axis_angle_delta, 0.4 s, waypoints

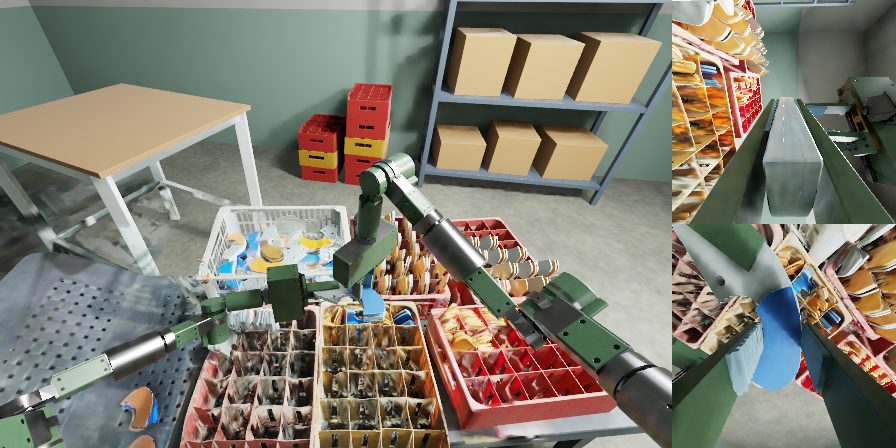R 623 -60 338, 2 1 -100, 72 -69 1, 35. L 649 7 307, 17 -98 0, -1 -1 100, 12. Base. Camera 135 -1 908, 79 0 -62, 0 -100 -1

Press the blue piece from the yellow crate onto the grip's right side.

right position: 0.2 -0.4 -0.6; rotation: -0.37 -0.93 -0.08 0.5; gripper: 1.8
left position: 0.0 0.0 0.0; gripper: 0.0
base: 0.0 0.0 0.0
